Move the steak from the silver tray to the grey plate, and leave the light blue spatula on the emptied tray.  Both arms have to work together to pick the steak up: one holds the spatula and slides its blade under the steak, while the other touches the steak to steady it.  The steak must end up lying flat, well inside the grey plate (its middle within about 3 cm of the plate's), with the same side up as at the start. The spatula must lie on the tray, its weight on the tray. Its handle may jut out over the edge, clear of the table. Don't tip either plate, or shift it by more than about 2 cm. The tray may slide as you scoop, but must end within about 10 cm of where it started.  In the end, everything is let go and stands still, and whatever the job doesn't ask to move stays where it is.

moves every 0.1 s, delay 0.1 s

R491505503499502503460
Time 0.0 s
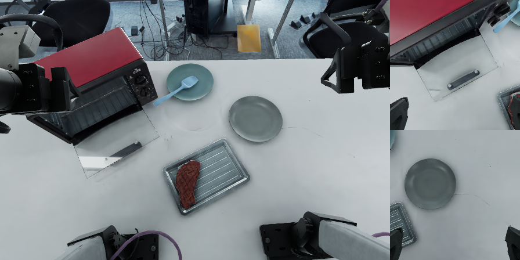C564 R571572312499588547600499504090 L432572306497589546600500507090

R481509507498503505460
R466518513497507510460
R455525519496510513477
R449529525496514516486
R447528529497517517500
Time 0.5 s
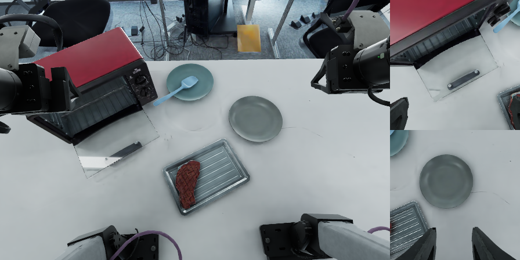C564 R557579315490591541599510502029 L432572306497589546600500507090

R446527532498519518500
R444526533499520519500
R443526533499520519500
R441526533499520520500
R440525533499519521500
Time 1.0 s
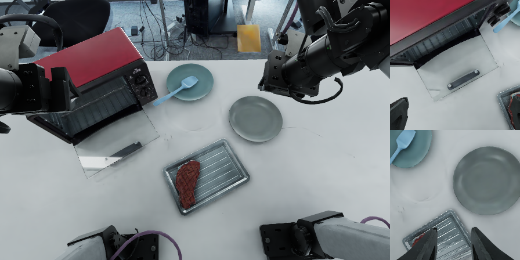C564 R536591324480591537595528483029 L432572306497589546600500507090

R439525534498519521500
R437525533498518522500
R435525533498518522500
R434525531498517523500
R434524531498517523500
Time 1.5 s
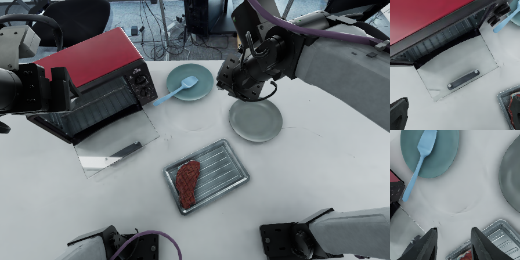C564 R513604334469588537582544464029 L432572306497589546600500507090

R434524531498516523500
R434524531498516522500
R437527532499514521500
R439526534500513520500
R446527535502510517500
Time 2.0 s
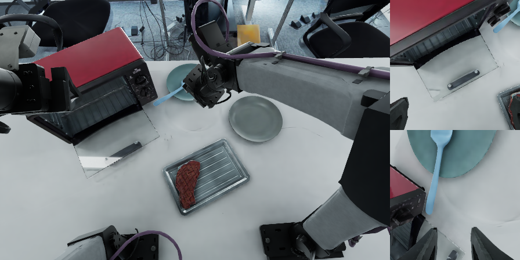C564 R492620342459583536565555447029 L432572306497589546600500507090

R451529534503508514500
R461525529504505511500
R469521524504504509500
R479507518505502507500
R484496514505501506500
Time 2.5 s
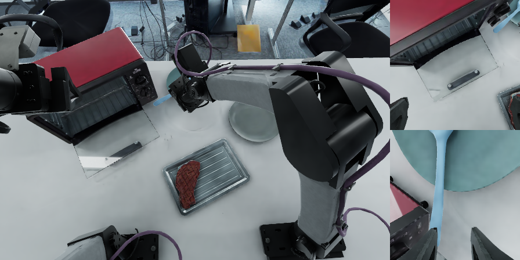C564 R481635349455580538556559442029 L432572306497589546600500507090

R486491511505500505500
R488491509504500504500
R489494507503500504500
R490496505503500503500
R492497504502500503500
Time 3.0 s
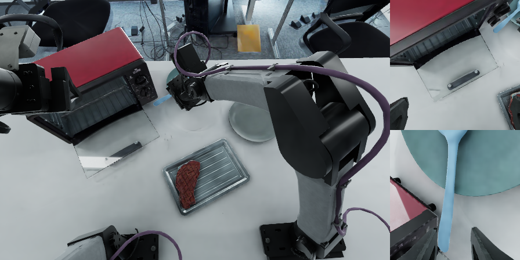C564 R479633351452578541554563444029 L432572306497589546600500507090

R495500502
R498500502
hold
hold
hold
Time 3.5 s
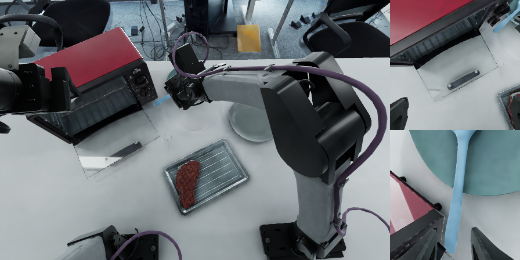C564 R478633352451576542553564445029 L432572306497589546600500507090

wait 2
R497506502
R494512505
R490519509
R487522510
R486520509
R486516509
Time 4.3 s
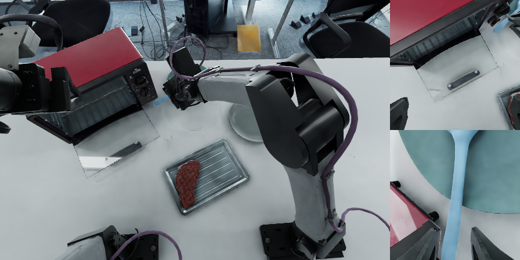C564 R474640355451577541553564444029 L432572306497589546600500507090

R489511507
R492508506
R501506499502498496500
R507505494503495491500
R516505489505493486500
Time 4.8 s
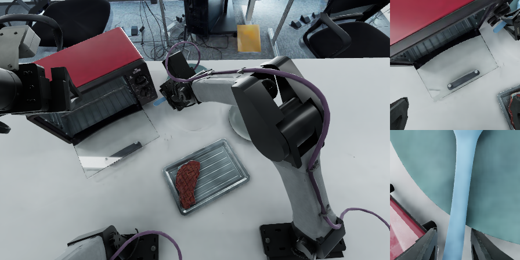C564 R472643357451577541554564445029 L432572306497589546600500507090

R524506485506491480500
R532505481507490474500
R537498479509488470500
R543497478509487466500
R545496479510486463500
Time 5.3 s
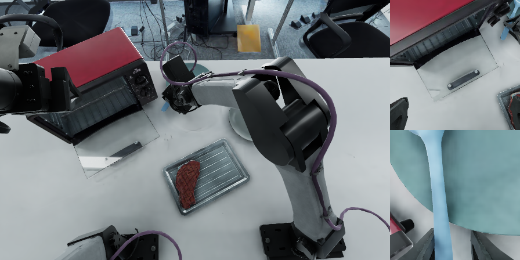C564 R478645353464583543573553458028 L432572306497589546600500507090

R544495481509486462500
R543493483509486462500
R541491485509486463500
R540490486508487464500
R536489488507488466500
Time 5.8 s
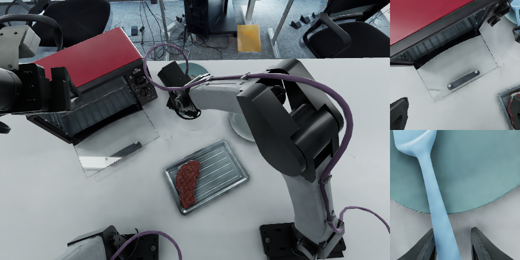C564 R488645348489587548594525477028 L432572306497589546600500507090

R531488490507490468500
R523489490505492476500
R516489491504494482500
R513489493502497488500
R513490495502499491500
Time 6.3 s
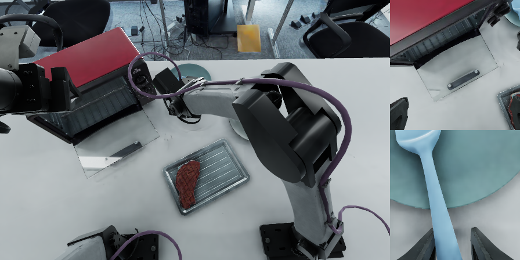C564 R491645346503585552599505488028 L432572306497589546600500507090

R512490496501500493500
R511490497501500494500
R511490497501500494500
R511489497501500494500
R509489497501500495500
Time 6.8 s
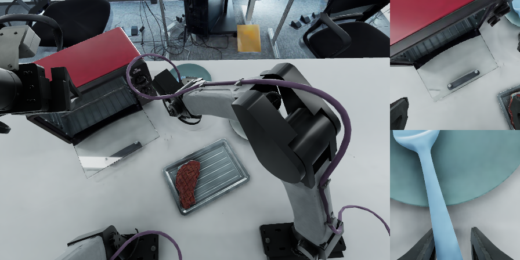C564 R493645346506585552599501488028 L432572306497589546600500507090

R506491498501500497500
R503494499
R501498499
R501502499
R500503498
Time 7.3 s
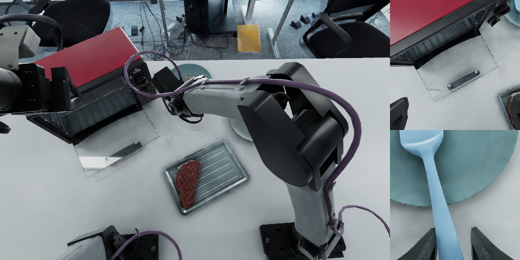C564 R494642346508584553599498488028 L432572306497589546600500507090

R500503499
hold
hold
hold
R493499499502492501509
R487497499503484502509
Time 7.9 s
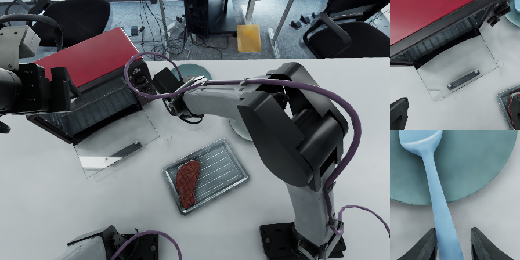C564 R495642345508584553599497489031 L432572306497589546600500507090

R486496500503485503506
R485492500503483504500
R486492498502483505500
R489494496501485504500
R491495498501488504500
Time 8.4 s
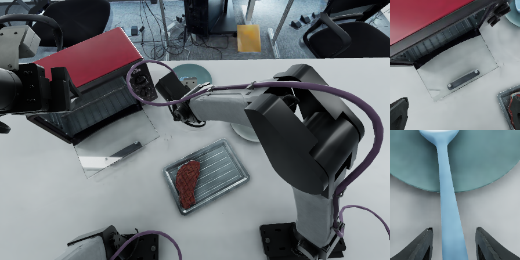C564 R494642342500584555600496507037 L432572306497589546600500507090

R493497499501490504500
R496498498500492503500
R498499499499495503500
R498498500499497503500
R498498501500498504493
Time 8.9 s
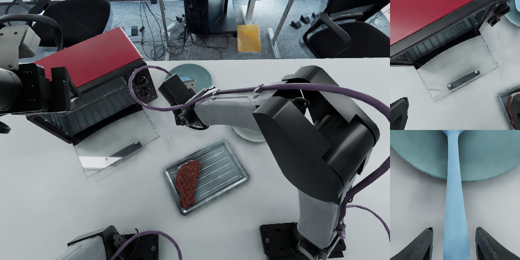C564 R494642340496584554599495515037 L432572306497589546600500507090

R497498502500499504493
R496498503500499504495
R495497504500499504500
R495497504500499504500
R495497504500499504500
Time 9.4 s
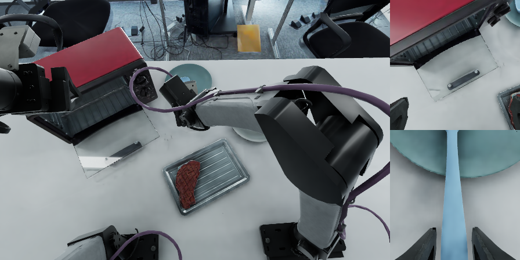C564 R494642339495584554599495515030 L432572306497589546600500507090

R496497504500500504469
R497497504501500503469
R497497503501500502486
R498497502501500501485
R499498502501500501485
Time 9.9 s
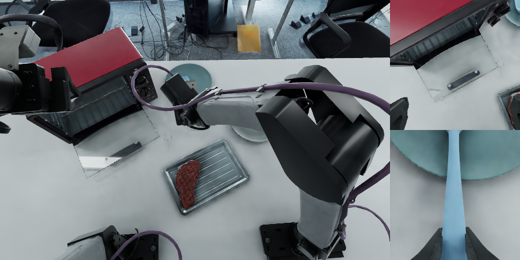C564 R494642340493584553599498516015 L432572306497589546600500507090

R499498502
R499498501
hold
hold
hold
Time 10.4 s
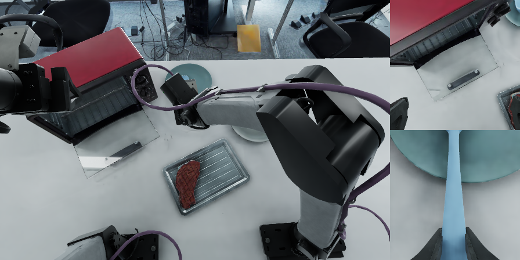C564 R493641340492584554599499516015 L432572306497589546600500507090

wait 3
R501486500
R501472500
R505451494499498499490
R508437489499496498490
R522447471496489496490 L505504498503506502500
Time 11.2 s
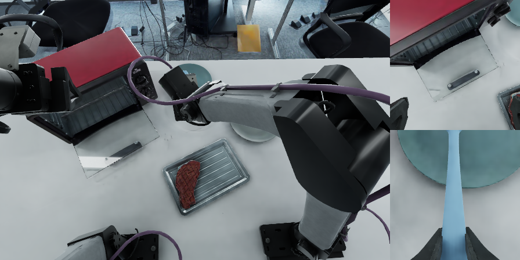C564 R493629340490582556599500517015 L432572306497589546600500507090

R534465455494482493490 L509509496505513503500
R545489442490477489490 L516515492510523505500
R549505437488474487490 L522516492514531507500
R544509439488472487490 L526516494518536508460
R541507441489471488490 L526515497520538509460
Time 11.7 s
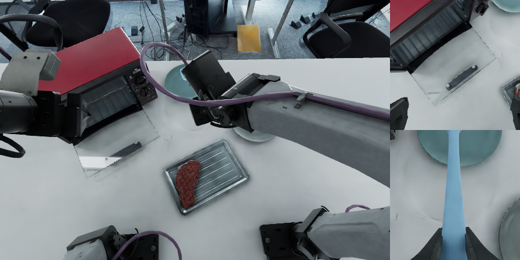C564 R509615323483585550592495539015 L438579300505585552598504483072

R537503443489470489490 L526515499520540509465
R537503444489470489490 L527514500521541509485
R535504445489469489490 L528514499521542509492
R535506444488469489490 L530514497521542509500
R532506444487469489490 L531514496521542509500
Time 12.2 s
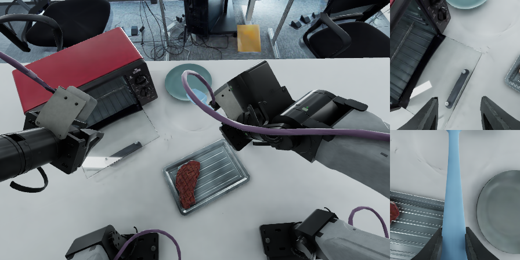C564 R523610306477588541574489566015 L447589296524575561581520445037

R531506444486469488490 L532514495522542509500
R528506445485468488490 L532515493522542508500
R527507445485468489490 L532516491522543508500
R524505446485469489490 L532516490521543508500
R521502446485469490490 L532516489521542508500
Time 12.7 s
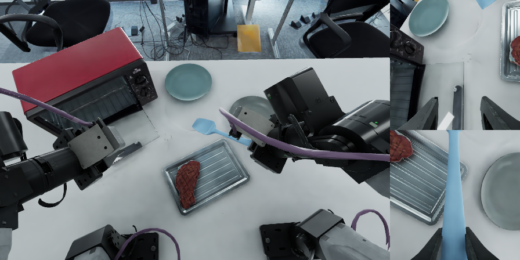C564 R534608291477594527547486587015 L456597292546567559544540420037

R516505448485470490490 L535520488519542507500
R514507451485471489490 L539526486516542506500
R506520462486478488490 L543536487504536505500
R500532470487484487490 L544541488495528504500
R500530479489491489490 L537539492489517504500
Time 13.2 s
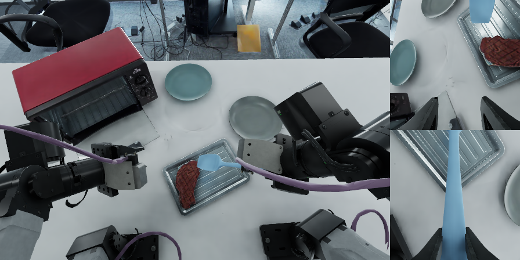C564 R537611278482598512516490598015 L471609286565566537498551414037

R503521488492497492490 L527537497485506504500
R503509495495501495490 L513524502488499503500
R503506495496501497490 L505514503493496501500
R503506493495501497490 L500505502497496500500
R503506492494501497490 L500503499498497499500
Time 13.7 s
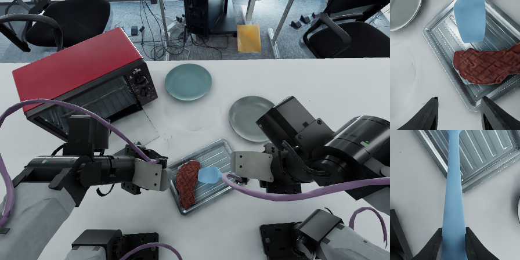C564 R537615277487599509512493599015 L478619286564573524489540409037

R503506492494501497490 L501503497497498499500
R503505492495501497490 L501503496497498499500
R503503493496500498490 L501502496
R502501495 L501501497
R502501497 L501500498
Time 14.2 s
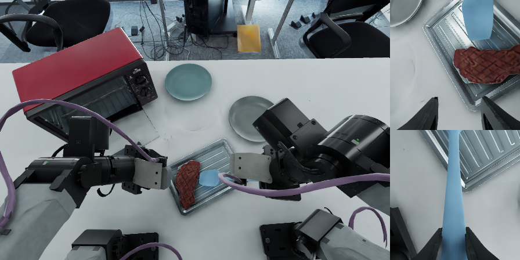C564 R538616275490599505513496599015 L478619286564573524492538408037

L501501498
hold
hold
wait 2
R500504500 L501510500496501502500
R501509499 L501520500491501505500
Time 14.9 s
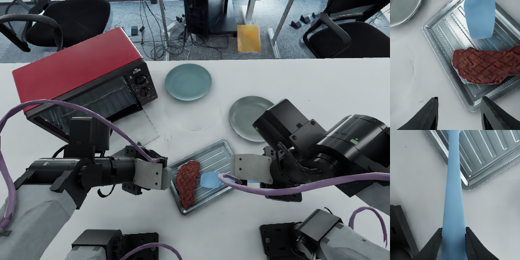C564 R538617274490599504513497599015 L478620285564573523491537408037

R502513499 L500535501486501508500
R501513502 L499542503483500511500
R499509505503500503490 L498543505483499512500
R497506506504500504490 L498540507486498512500
R495503507504499504490 L498533510489498511500
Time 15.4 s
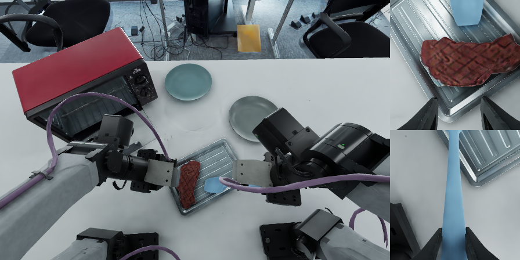C564 R540622273492600501514500599015 L479636282555583501485511402037

R494502506504499503490 L499529512491498510500
R494500506504499503490 L500520513494498508500
R494499505503499503490 L501513512497499506500
R494499505503499502490 L502506510499499504500
R493500505503499502490 L504503508
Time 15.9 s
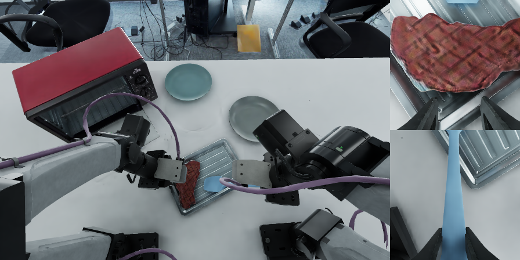C564 R540623273492600502514499599015 L480645284547588492485498401037

R492502505503499502490 L505501506
R492504505502500502490 L505500505
R490505505 L504500505
R488506506 L505500505
R485505507503500502490 L506500504
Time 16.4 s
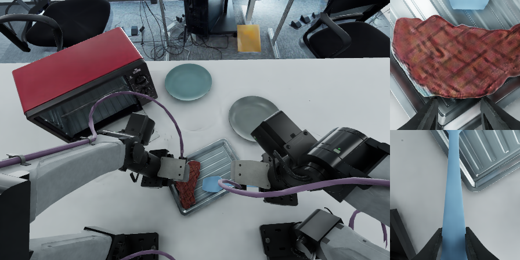C564 R539623273491600503513498599015 L481645284546589492487498401037

R483505508503500503490 L507500504
R481505509502500503490 L507500504
R479506509502500504490 L507500503
R478506510502500504490 L508500503
R477507510502500505490 L507499503
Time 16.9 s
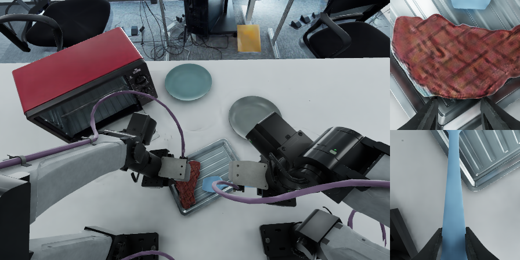C564 R538622273494600503513497599015 L481645284544589492488497401037

R478508510502500506490 L507499503
R478509510502500507490 L507499503501501497500
R479509510502500507490 L507499503501501497500
R479509510502500507490 L507500503501502498500
R479509510502500507490 L507500503501502497500
R479509510502500507490 L507500503501502497500
R479509510502499507490 L507499503501502497500
R479509510502499507490 L508499503501502497500
R479509510502499507490 L508499503501502497500
R479509510502499507490 L507499503501502497500
R478509510502499507490 L507500503501502498500
R478509510502499507490 L507500503501502497500
R478509510502499507490 L507499503501502497500
R500500500500500500490 L500500500500500500500
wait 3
R500502500500499501490 L507500503502501498500
R501503500501499502490 L513499504503502497500
R502506500501499503490 L516499502502502497500
